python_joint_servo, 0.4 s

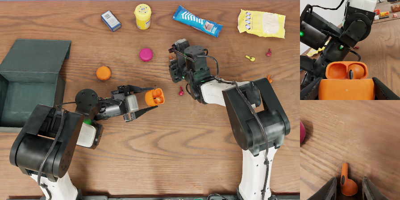R joints 19 124 61 23 -4 -3, 488 -66 13, 70 32 -64, 42 -91 -1, 28. L joints -14 110 26 83 62 15, 299 20 146, 23 -97 -1, -94 -22 -25, 49. Camera 31 31 906, 33 -1 -94, -1 -100 1
right.servo_j([0.331, 2.163, 1.073, 0.404, -0.078, -0.057])
right.gripper.move(0.028)
left.servo_j([-0.247, 1.914, 0.449, 1.441, 1.083, 0.270])
left.gripper.move(0.049)

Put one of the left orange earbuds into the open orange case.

right.servo_j([0.329, 2.166, 1.081, 0.392, -0.083, -0.057])
right.gripper.move(0.012)
left.gripper.move(0.038)
